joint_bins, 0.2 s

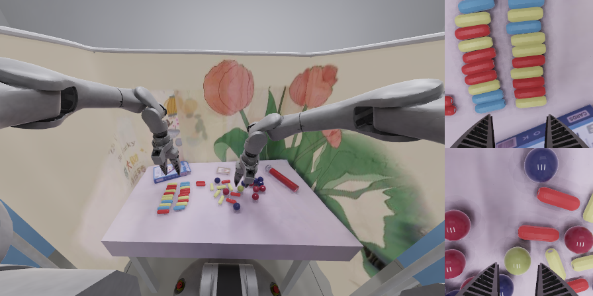R joints 31 -30 -120 -89 -17 23 51, 434 -65 52, 24 8 -97, 3 100 9, 43. L joints -38 43 125 -66 30 -61 -38, 453 306 104, 15 1 -99, -2 100 0, 60. Base. Camera -122 25 579, 88 2 -48, 3 -100 1

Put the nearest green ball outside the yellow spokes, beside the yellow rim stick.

122 131 126 132 124 126 124 91 128 128 128 128 128 128 128 127 128 128 128
